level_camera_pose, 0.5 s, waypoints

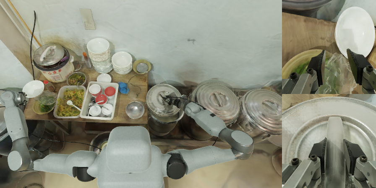R 222 1163 644, -48 61 63, 80 0 60, 26. L -824 1092 578, -30 84 46, -8 -50 86, 32. Camera 1246, 2 87 50, 100 -3 0
R556791411452561563580500560026 L294773395470584546492450586032

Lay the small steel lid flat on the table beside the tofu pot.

R533793433461563567587500550000 L294773395470584546492450586033
